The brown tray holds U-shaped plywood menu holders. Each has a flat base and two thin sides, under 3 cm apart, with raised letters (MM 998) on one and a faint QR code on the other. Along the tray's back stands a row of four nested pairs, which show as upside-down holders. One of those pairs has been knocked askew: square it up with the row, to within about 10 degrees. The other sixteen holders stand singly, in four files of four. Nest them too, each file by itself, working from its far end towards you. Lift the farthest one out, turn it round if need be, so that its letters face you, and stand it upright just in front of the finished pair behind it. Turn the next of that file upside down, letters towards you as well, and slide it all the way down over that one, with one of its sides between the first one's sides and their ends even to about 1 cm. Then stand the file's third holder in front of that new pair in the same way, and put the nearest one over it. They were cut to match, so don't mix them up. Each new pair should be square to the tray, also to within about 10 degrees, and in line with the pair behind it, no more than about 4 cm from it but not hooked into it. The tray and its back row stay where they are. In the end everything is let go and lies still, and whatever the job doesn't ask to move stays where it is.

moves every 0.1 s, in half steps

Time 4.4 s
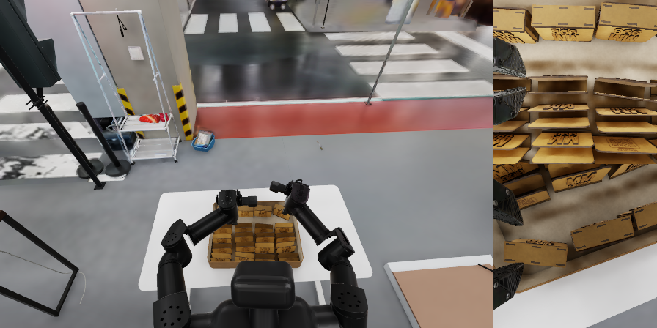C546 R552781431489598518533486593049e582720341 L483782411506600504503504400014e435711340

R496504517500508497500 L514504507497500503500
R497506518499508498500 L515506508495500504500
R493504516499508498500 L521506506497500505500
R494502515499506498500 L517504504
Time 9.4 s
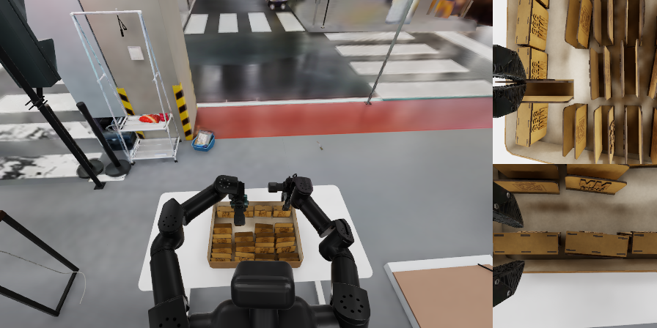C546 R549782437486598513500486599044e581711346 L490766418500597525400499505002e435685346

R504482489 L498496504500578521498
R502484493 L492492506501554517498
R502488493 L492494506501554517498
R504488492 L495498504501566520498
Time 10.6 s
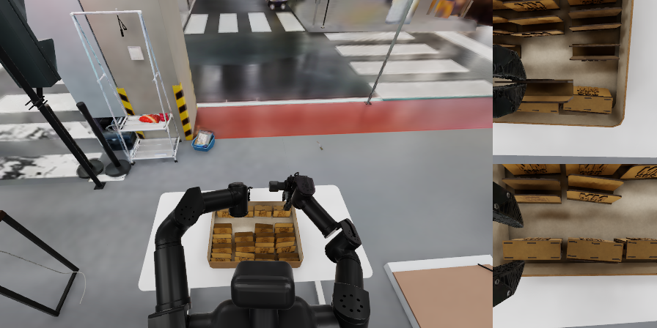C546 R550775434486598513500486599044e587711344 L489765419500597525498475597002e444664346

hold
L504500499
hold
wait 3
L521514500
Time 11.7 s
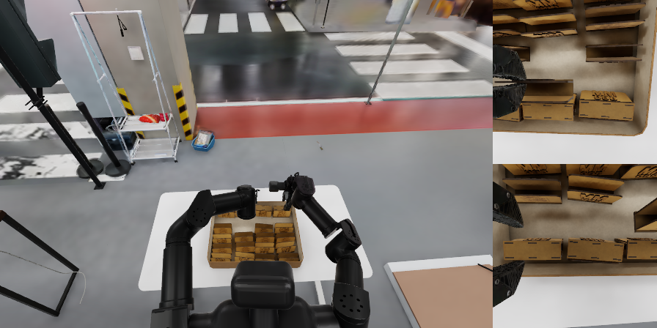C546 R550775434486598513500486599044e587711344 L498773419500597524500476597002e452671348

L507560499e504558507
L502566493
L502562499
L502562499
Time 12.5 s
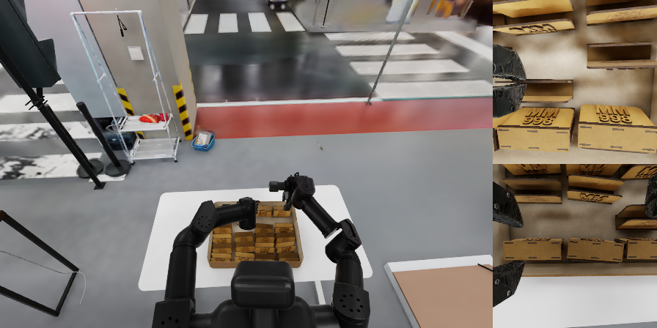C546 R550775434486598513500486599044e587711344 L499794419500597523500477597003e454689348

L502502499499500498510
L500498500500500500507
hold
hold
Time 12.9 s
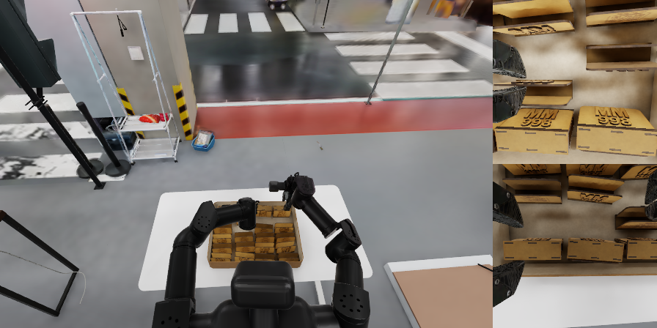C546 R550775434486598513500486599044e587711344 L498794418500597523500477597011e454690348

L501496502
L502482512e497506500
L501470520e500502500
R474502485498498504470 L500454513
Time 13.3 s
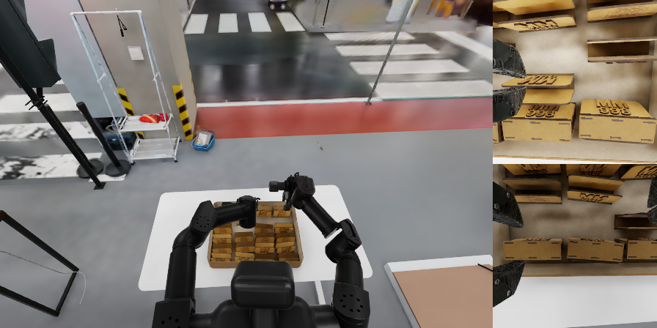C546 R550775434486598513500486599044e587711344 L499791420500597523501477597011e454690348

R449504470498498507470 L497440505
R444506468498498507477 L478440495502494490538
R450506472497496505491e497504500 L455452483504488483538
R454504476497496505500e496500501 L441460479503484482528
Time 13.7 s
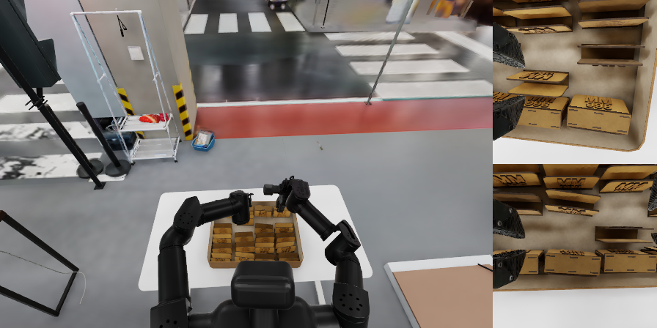C546 R540776427482598511499489599016e586714343 L492779419506597525493476597041e441683347

R454504476497498505500 L452458475503486479512
R448506473497498505500 L451458476502484477500
R452508475497496505500 L459466482500488482500
R450508472497496505500 L460466484503486479500e419510463
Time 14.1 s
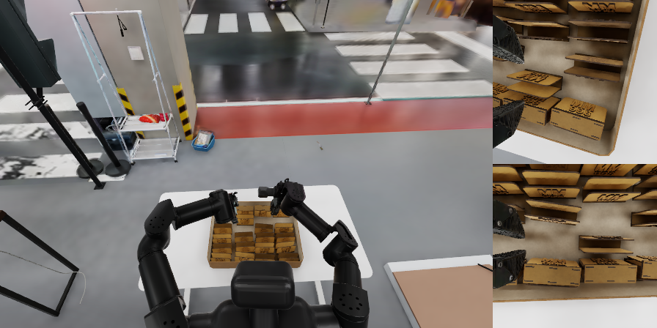C546 R531777423478597509499490600016e584715343 L483771415517594528479476595049e421681341

R442510465496498508500 L456462479504482473500e406516451
R431512462495496510500 L449466477498480470500
R435514463495498510500 L459470480498482470500
R433512465496498508500 L464474486500482469500
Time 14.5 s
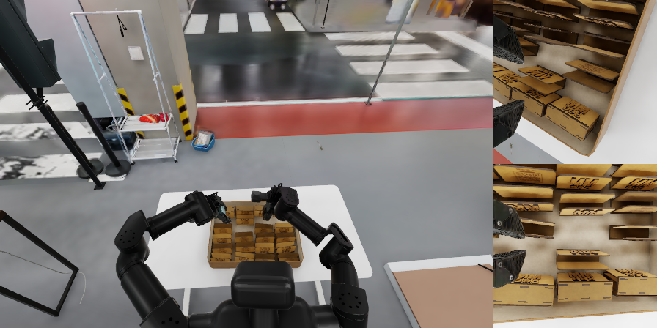C546 R519779416473596506498493600016e581719342 L474764411533589532462482591049e404684331

R432512463496496508500 L469476485498482470500
R432512463496496508500 L471482488495480470500
R434514462494496508500 L478484490495482470500
R435512463494496508500 L482490491495484470500
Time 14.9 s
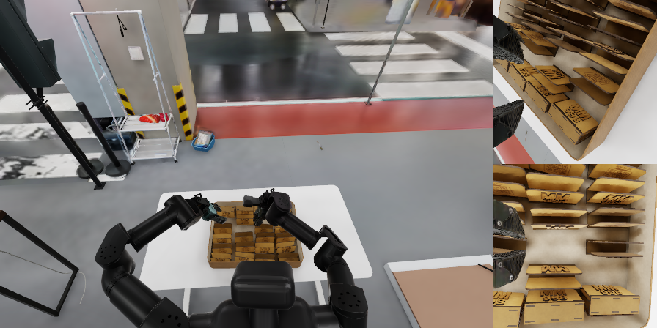C546 R507782409468595502496496600016e576722341 L469759409548580535448495585049e395687321

R444510468496498508500 L488492495495486473500
R458508475497498505500 L489498496496490483500
R465506480 L492500499497492487500
R467504483498498504500e494498502 L496498498496492485500
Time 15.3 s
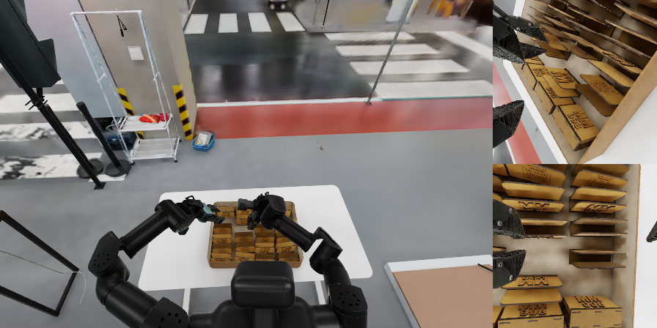C546 R498783404464593500496498600016e573724340 L468758408557574536442505581049e391690316

R473506484e498498501 L494500500495492488500
R483504489 L494500500498494491500
R482504491500500503500 L497500500498496491500
R481502490 L494502500498496494500
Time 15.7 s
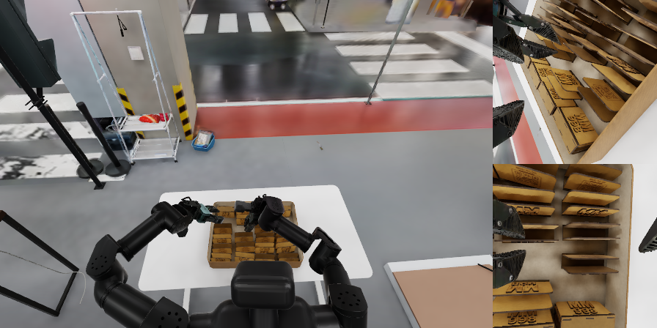C546 R495784402463593500496498600016e572724340 L468758408560571537440510579049e390691314

R485502492 L497502500498498494500
R484500493498498504500 L497500500496494485500
R485502492497498505500e503494503 L497500500492490478500
R488502492497498505500e505494503 L494504500495492481500
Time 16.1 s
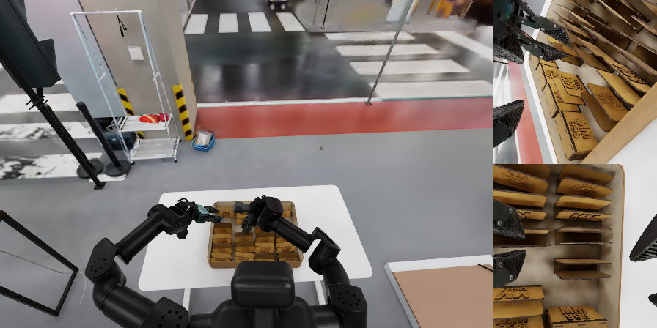C546 R492784400460592498495500600016e572724340 L468757408566565538438519576049e389692312

L496502498498496491500
L496504498
hold
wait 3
R503518503
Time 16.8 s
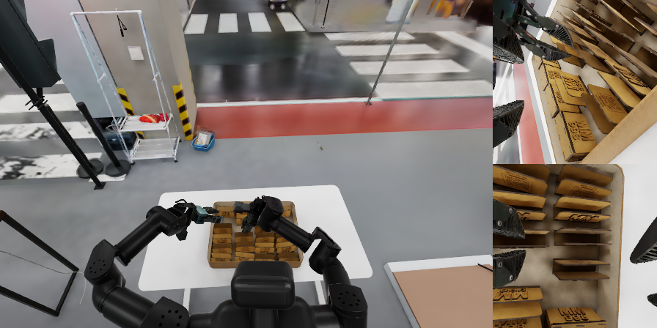C546 R492785401459591498494500600016e572724340 L467758408567564538437521575049e389693311

R504534505
R503540500
R497538497
R496528495
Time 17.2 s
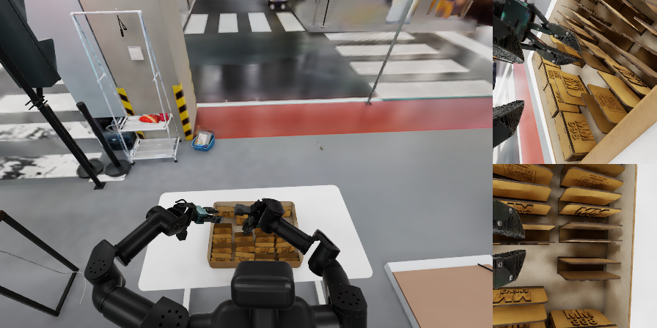C546 R493792401460592498494500600016e571726339 L467758408567564538437521575049e389693311

R496520495
R496510498500500500485
R497504497500500500485e505492506
R497500497500500500491e506488508
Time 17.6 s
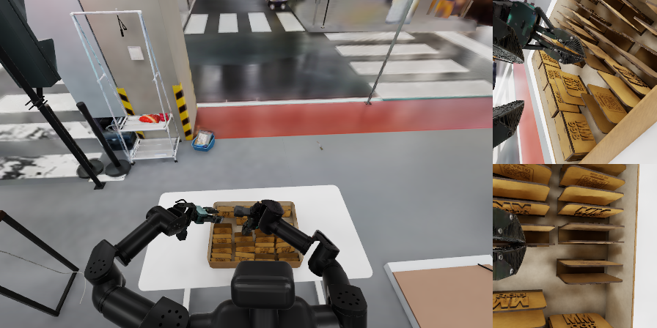C546 R492794401459591498494500600003e571726339 L467758408567564538437521575049e389693311

hold
R500482500
R499466498
R498446504
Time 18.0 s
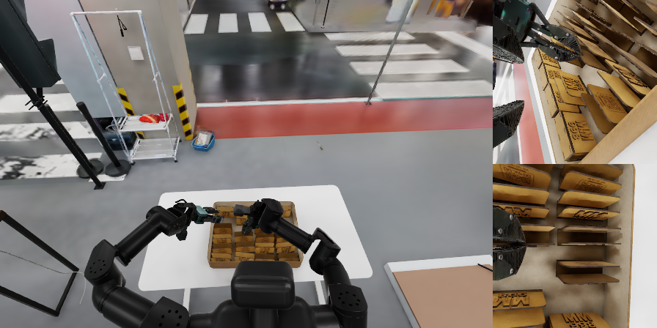C546 R492790400460592497494501600003e572724340 L467758408567564538437521575049e389693311

R501436504
R500430506
R500430506
R498428504496506508499
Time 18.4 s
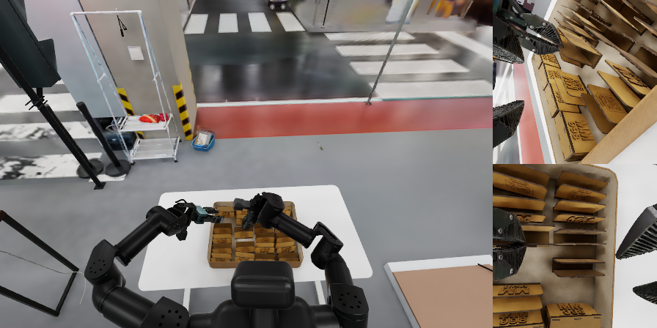C546 R492776400459591497495501600003e574720343 L467758408567564538437521575049e389693311

R498428504493512514499
R501436502487518519499
R500440497484520524499
R509458495481522524499e525506492 L502498499496494485500
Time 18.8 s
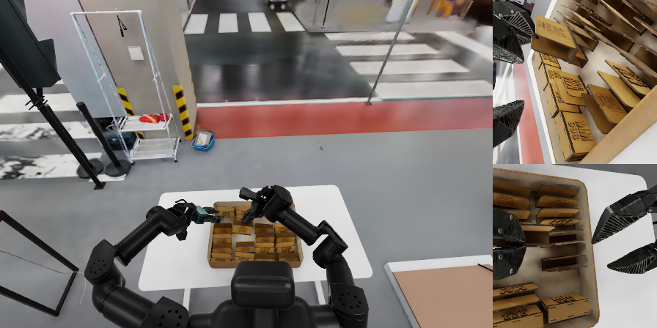C546 R492764401448585495506509599003e576719343 L467758408567564538437521575049e389693311

R512474492478520524499e525514487 L502498499490490472500
R516486491478520524499 L500504472487488469500
R517494489478520524499 L506502445487490469500
R518496487477520522499 L512504430486492468500
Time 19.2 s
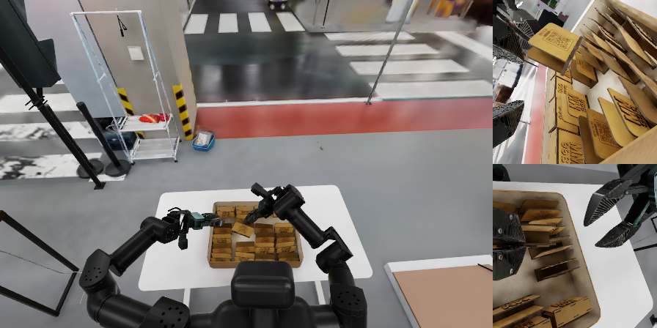C546 R496761399432572491518529594003e580724339 L469757401579548538440544567049e385695304

R517494489475518523499 L517502430486492468500
R517494489475518523499 L520504431484494469500
R521496488472518523499 L526504431484496469500
R526492484472514523499 L534504438483496467500
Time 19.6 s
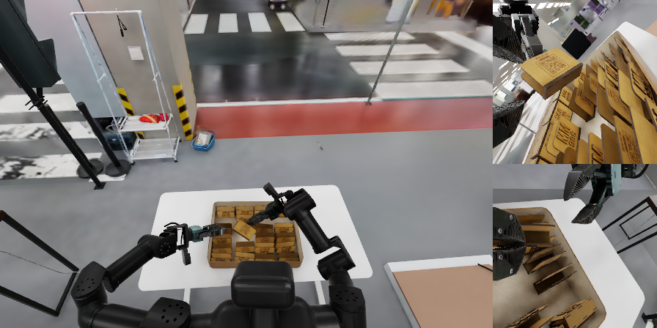C546 R500759396419558489523549584003e582729334 L474756388587532538451564558049e382697295

R527492482474512522499 L540504445483498470500
R519496489483508511499 L528504466489500483500
R517496489482508513499e516502491 L526500478490500482500
R514490488479508518499e516502491 L531496484488498476500
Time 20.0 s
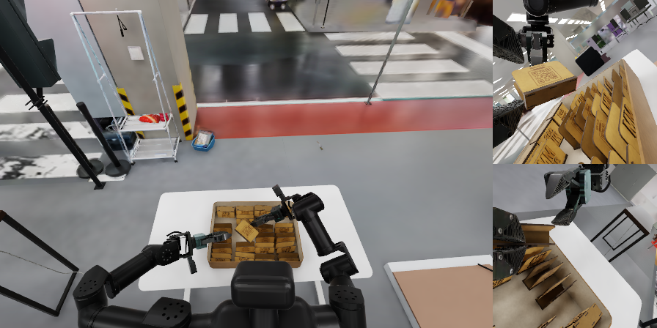C546 R503758394413547486521561576003e584731331 L480755382591522536461575553049e382699294

R519498495483508511499 L527504485487500482500
R515496493480506514499 L519502492488502479500
R515492490471508519499 L519498497484502472500
R514494491468510521499 L517504499480502470500
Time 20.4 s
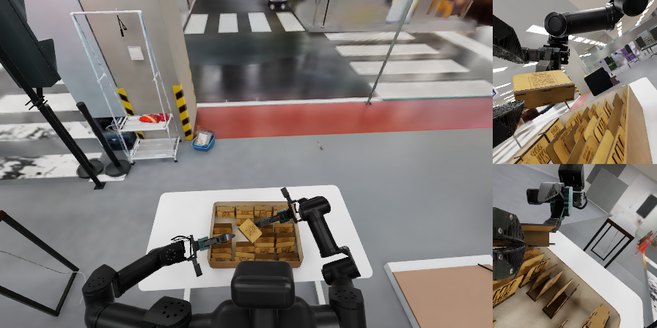C546 R507757392407533485518577561003e586733330 L485754380594506534479588543049e385704297

R508492491471506522499 L514504501481502471500e519540516
R503496495482502513499 L508506501490502485500e514528507
R505496496479502512499 L507502502490504482500
R505488493473504520499 L510496502485506473500
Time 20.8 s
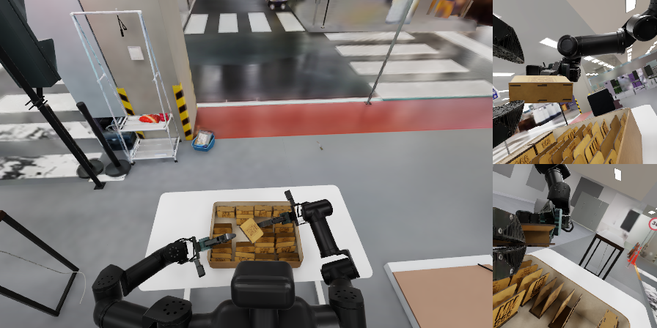C546 R509756391403519483509588547003e585733330 L487754380595493531495594534049e388710300

R509494495470504520499e508488509 L514502504489502483500
R508492494468502521499e509482514 L513504502
R510498499482500510499 L508500501
L504500499
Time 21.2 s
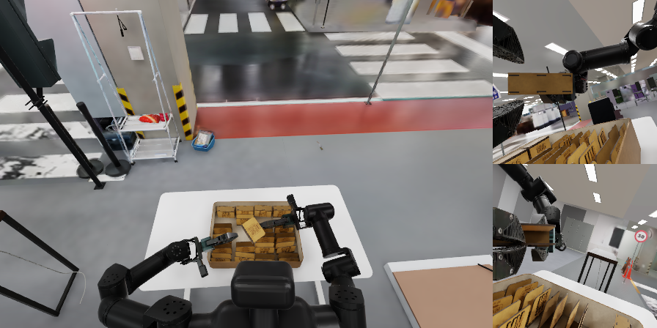C546 R511756390402505483500595531003e586731331 L489755380595490531500595531049e390712302

R498496501
hold
hold
hold
hold
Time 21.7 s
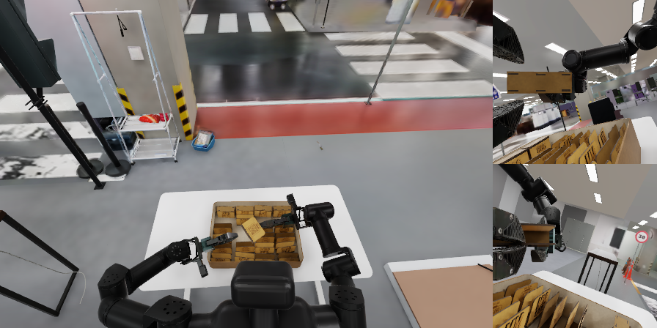C546 R510755390402505482499595531003e586730332 L489755380595490531500595531049e390712302

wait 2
L528498508
L553496516
L550490513
L530490511
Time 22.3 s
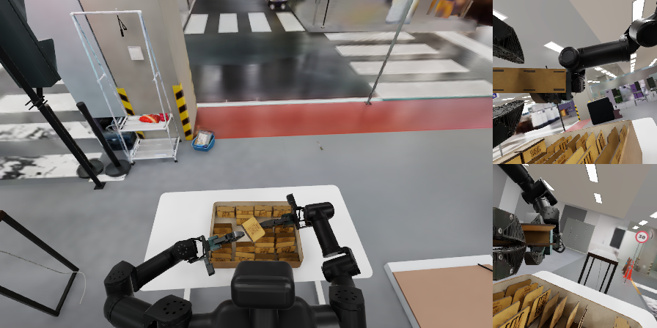C546 R510755390402505482499595531003e586730332 L497755382595491531500595530049e393714305

L515494508503500500494
L510494505503500500494
Re511494501 L504496505503500500473
Re511494501 L501496504500500500475
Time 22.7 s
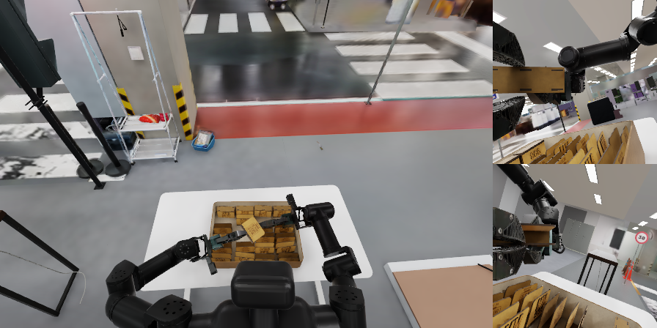C546 R510755390402505482499595531003e587730332 L499754383595490530500595531036e393715306

L500496503500500500482
L497498503500500500488
L497498503500500500487
L497498503500500500487
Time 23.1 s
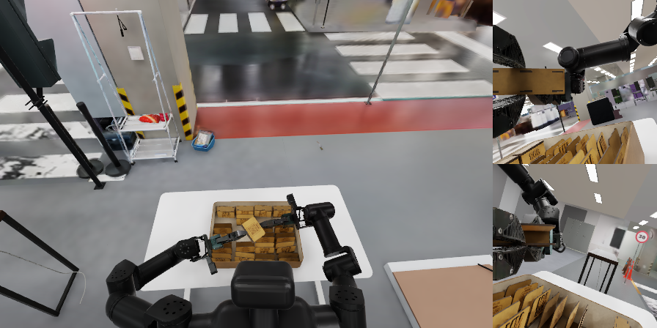C546 R510755390402505482499595531003e587730332 L499754383595491530500595531034e394715306

R500498500500500500514 L497498503
R500498500500500500508 L497498503
R516496510500500500505 L489500496
R532492520 L481504487
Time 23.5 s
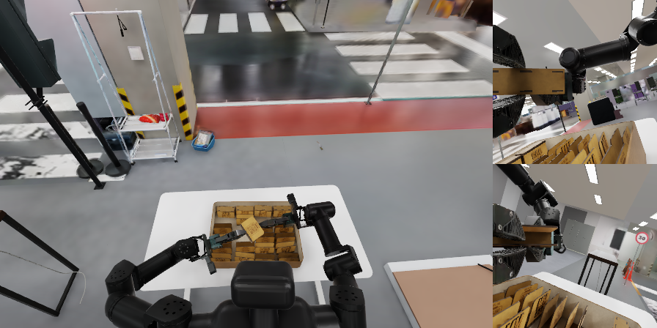C546 R512754391402505482499595531009e589728333 L497754383595490531499595531034e393714305

R552496524509500489500 L484508500487492506490
R562500521519500482500 L496512517472486510490
R560502518523498481506 L501506520468484511490
R551508514524498479506e544472497 L501502523468484511490
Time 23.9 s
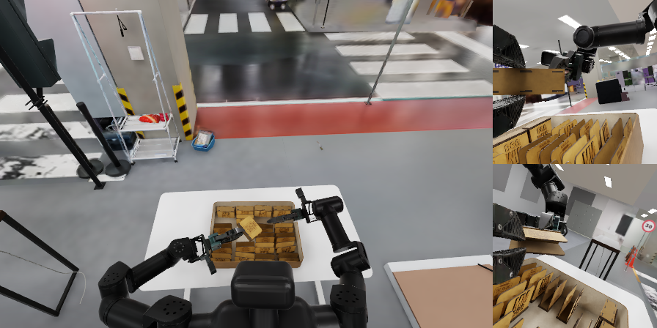C546 R524755395403518483509590543011e595723334 L496757386591506541489599511034e390711302

R537516513525496477505e539476496 L501500523469484510490
R533522511526494475500 L499502524471484512490
R526528512528492474500 L501504523469486510490
R527532514525492474500 L501502526469484510490
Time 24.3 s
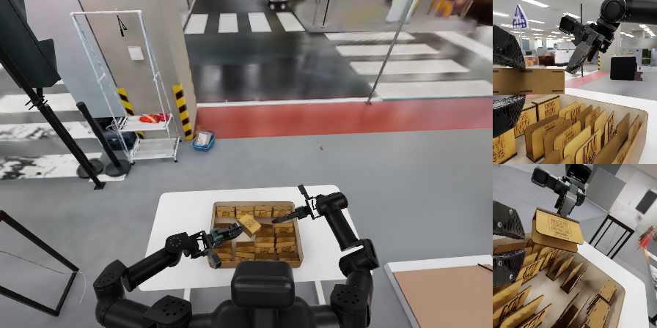C546 R530760398409539484522577560014e601720333 L495759392584525549481597485034e389709302

R529534515525490474500 L501502526471484512490
R531536515526490475500 L502500521471484512490e504504505
R533538517525488474500 L502502524469484510490e508508509
R533538514524488472500 L505502522468484509490
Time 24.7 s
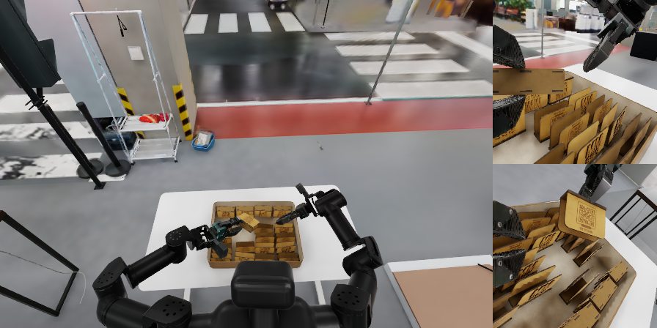C546 R537768402419558487530559575014e603717333 L494761398574544551475588459034e389709304

R531536515525486474500 L504504523469484510490
R533536517523486475500 L507498523471486512490
R529534515521484472500 L505500525471486512490
R525530511521482472500 L506498526469484510490
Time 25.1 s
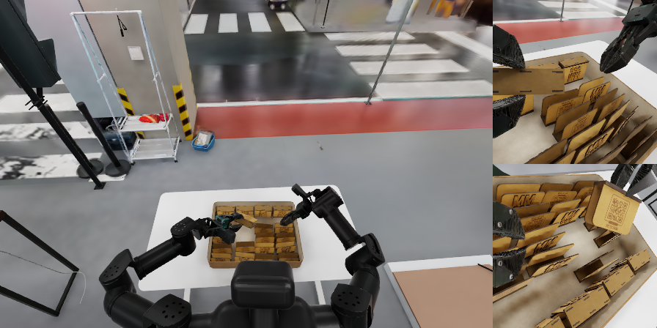C546 R543775405434574490530539587014e605716333 L493763402563563546474573436034e393709311

R519524510521482472500 L505502525469484510490
R519524507519482473500 L505500525471484512490
R514518507518480475500 L501502523471484512490
R514518507516480473500 L504500520471484512490
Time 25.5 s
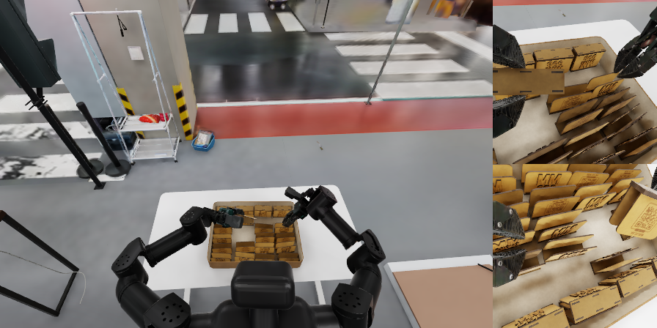C546 R547780407451587493524521595014e605714334 L493765407551578536478553418034e401708321

R510514505516480473500 L501502517469482513490
R508512504515480471500 L504502515469484510490e554498551
R508512504515478471500 L505506512469484510490e557496549
R505510503512478471500 L502506512469482513490
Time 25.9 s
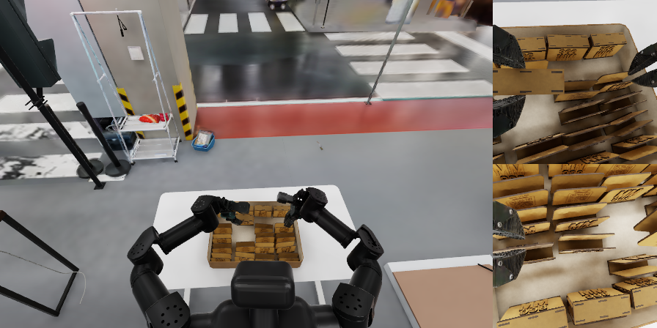C546 R550783408471596497513507599014e604711336 L493767409539589522486529405034e412707331

R503510500511476473500 L503502510469484513490
R501508502511476473500 L502506509469484513490
R500506500506486482500 L499508508469484513490
R494500500502496496500 L501506507468484511490
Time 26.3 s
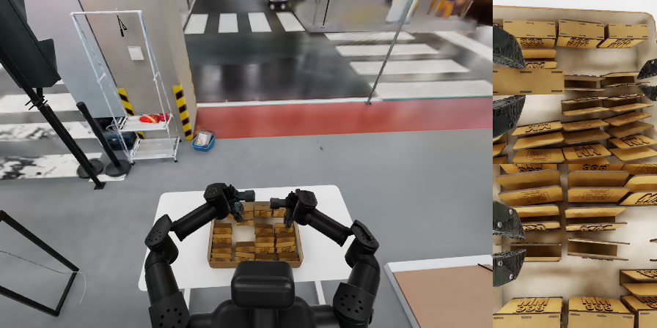C546 R550785408486599500500500600014e602709338 L493768410530595503496505400034e424702340

L501504507482490507490
L500500506
hold
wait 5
L502504524
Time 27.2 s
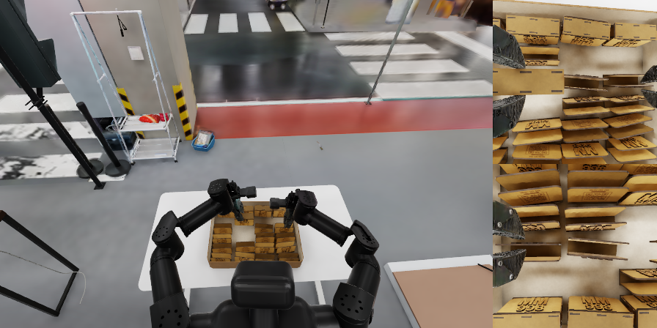C546 R550785408486599500501500600014e602709338 L493768411528596500499500400034e430700343

L504508551
L505512556
L503514550
L502526530
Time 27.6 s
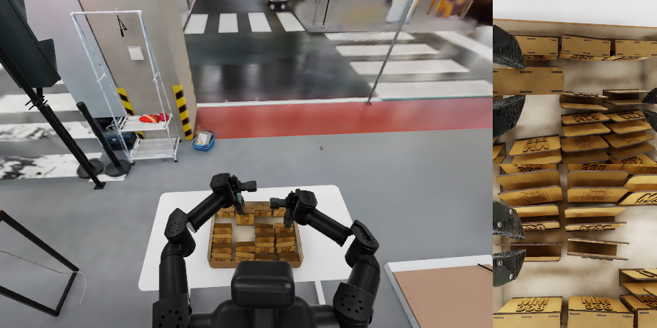C546 R550785408486599500501500600014e602709338 L494771421528596500499500400034e440699345

L499536514
R500516500 L500550506
R500532500 L500556503
R499540498 L500560503
